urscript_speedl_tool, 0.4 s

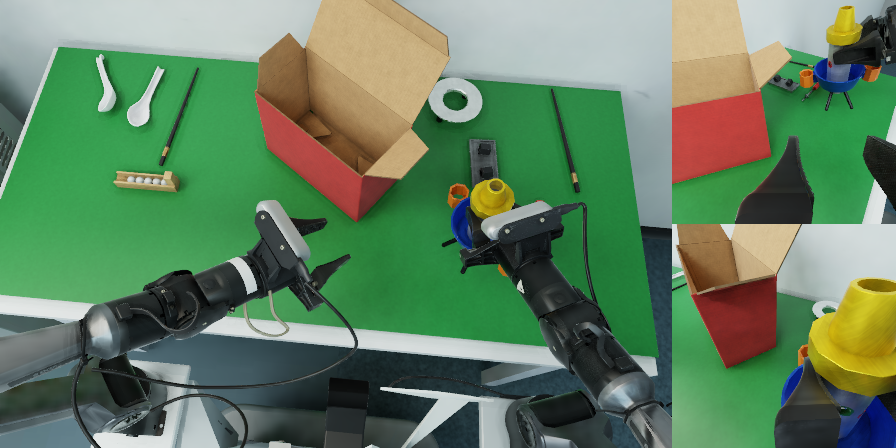R 229 678 297, -24 41 88, 95 -9 30, 46. L -5 663 242, 77 39 50, 52 5 -85, 56. Camera 861, 0 93 38, 100 0 0

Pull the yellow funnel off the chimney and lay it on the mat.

speedl(in_tool([-0.037, -0.115, -0.048, 0.40, 0.05, -0.04]), a=5) # right
rq_move(252) # right
speedl(in_tool([0.000, 0.001, 0.000, 0.00, 0.00, 0.00]), a=5) # left
rq_move(112) # left
